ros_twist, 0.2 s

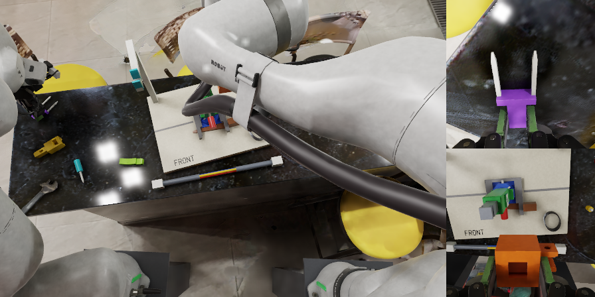R 457 17 298, -1 4 -100, 22 -97 -4, 45. L 477 626 17, -21 14 -97, -56 -83 0, 18. Camera 75 5 917, 32 2 -95, 4 -100 -1

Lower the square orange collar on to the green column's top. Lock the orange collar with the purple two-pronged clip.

right_twist: {linear: {x: 0.026, y: 0.088, z: -0.016}, angular: {x: -0.01, y: 0.01, z: 0.24}}
right_gripper: {position: 0.004}
left_twist: {linear: {x: 0.000, y: 0.000, z: 0.000}, angular: {x: 0.00, y: 0.00, z: 0.00}}
left_gripper: {position: 0.000}
